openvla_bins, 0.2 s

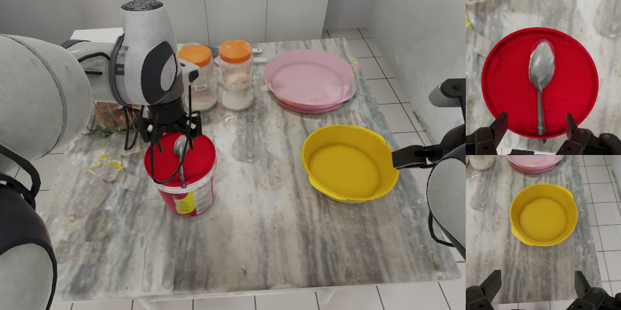R 345 16 571, 6 19 98, 100 -2 -6, 88. L -140 -20 784, 4 64 77, 99 -13 6, 72. Camera 861, -4 -63 -78

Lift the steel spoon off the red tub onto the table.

128 128 128 128 128 128 255 129 138 141 128 128 128 207
